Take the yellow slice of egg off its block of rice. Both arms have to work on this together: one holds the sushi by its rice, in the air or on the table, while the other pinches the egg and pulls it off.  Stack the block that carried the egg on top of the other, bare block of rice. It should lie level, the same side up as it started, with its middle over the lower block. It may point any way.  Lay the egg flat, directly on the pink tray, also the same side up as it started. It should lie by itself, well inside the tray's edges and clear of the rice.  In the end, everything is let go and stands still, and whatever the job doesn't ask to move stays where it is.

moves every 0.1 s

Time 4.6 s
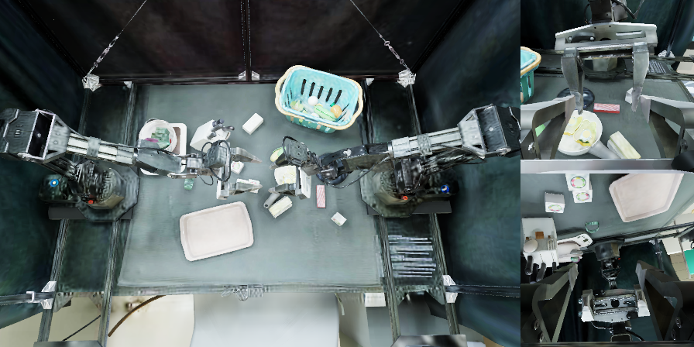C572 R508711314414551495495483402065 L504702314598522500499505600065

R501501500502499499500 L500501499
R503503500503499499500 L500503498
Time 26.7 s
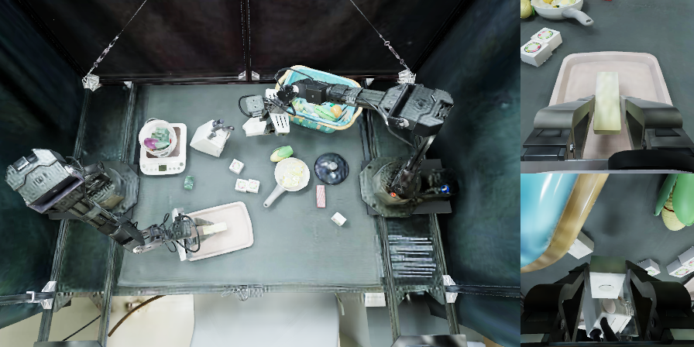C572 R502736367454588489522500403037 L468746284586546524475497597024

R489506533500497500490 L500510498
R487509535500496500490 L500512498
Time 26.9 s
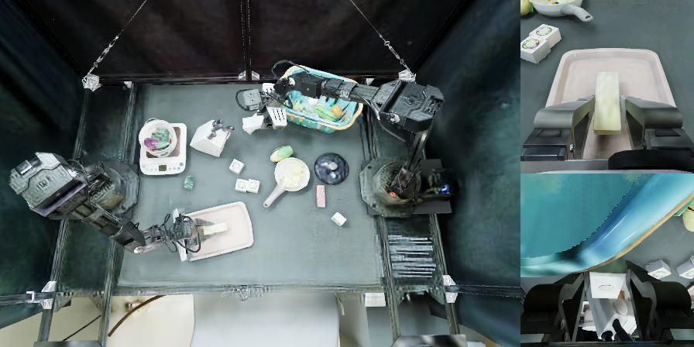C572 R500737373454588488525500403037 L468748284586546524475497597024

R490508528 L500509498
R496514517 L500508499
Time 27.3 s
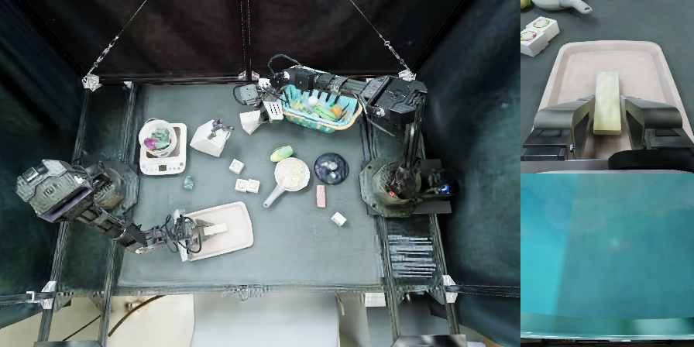C572 R498743379454588488527500404037 L468752284585546524475497597024

R501522500 L500507498
R503517499 L501504498
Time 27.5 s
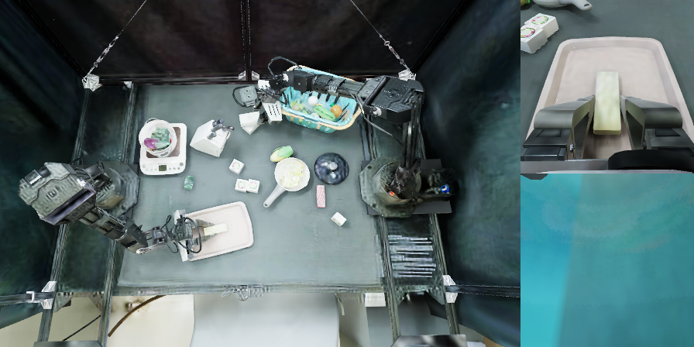C572 R497745379453587488526501404037 L467753284585546524475496597024

R504513498 L501502498
R506512497 L501501498
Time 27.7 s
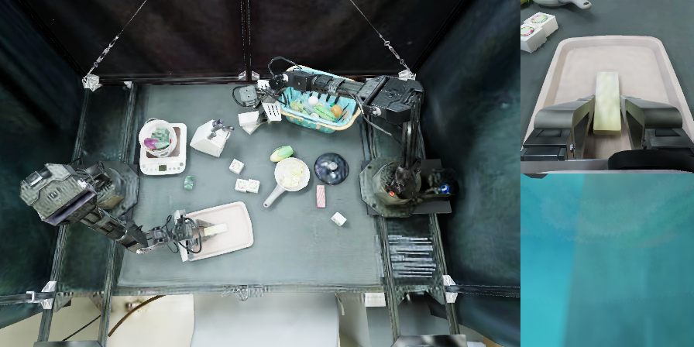C572 R497745379452587488526501403037 L467753284586546524475496597024

R507512497 L501500498
R507512497
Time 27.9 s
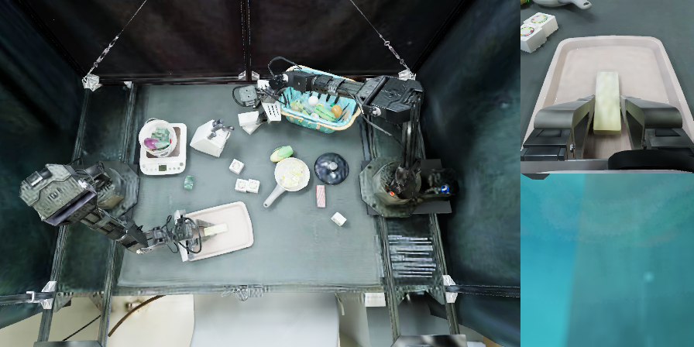C572 R496745380452587488526501403037 L467753284586546524475496597024

R507512497 L501499498
R507511497499499498516 L501500498499500500521
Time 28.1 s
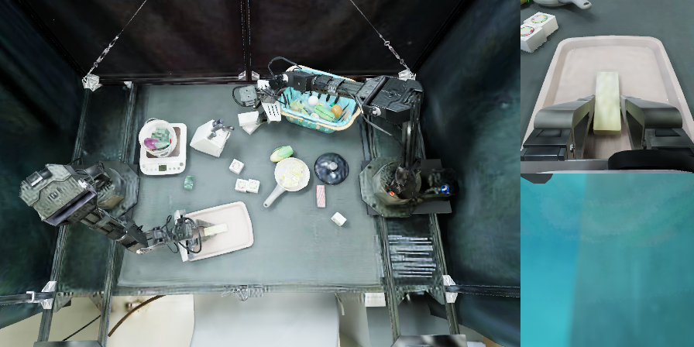C572 R496745380452587488526502403037 L467753284586546524475497597025

R507511497499499498516 L501499498499500499521
R507511497499500498513 L501500499499500500517
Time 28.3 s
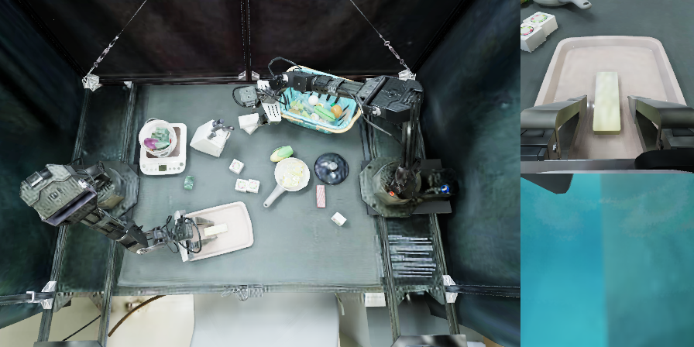C572 R496745379452587488526502404050 L468753284586546523475497597042

R507510498 L501500499
R507510497
